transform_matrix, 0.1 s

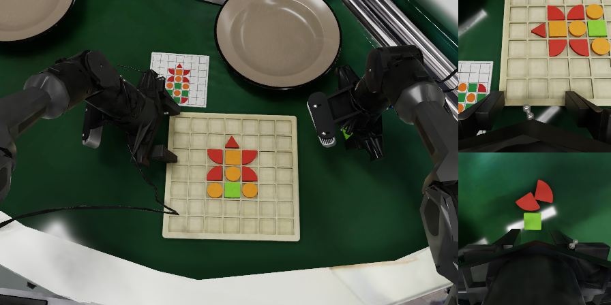R 395 -197 32, 4 1 -100, -92 -39 -4, 38. L 347 98 21, 8 -49 -87, -99 -11 -3, 76. Camera -7 -1 865, 37 0 -93, 12 -99 5
right matrix: 0.386 -0.922 0.039 0.395 -0.922 -0.386 0.006 -0.197 0.010 -0.038 -0.999 0.032; gripper: 0.038
left matrix: 0.081 -0.994 0.075 0.347 -0.865 -0.107 -0.490 0.098 0.495 -0.025 -0.868 0.021; gripper: 0.076

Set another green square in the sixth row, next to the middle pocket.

right matrix: 0.386 -0.922 0.014 0.397 -0.923 -0.386 0.002 -0.198 0.004 -0.014 -1.000 0.019
left matrix: 0.091 -0.995 0.031 0.334 -0.871 -0.095 -0.481 0.098 0.482 0.017 -0.876 0.009
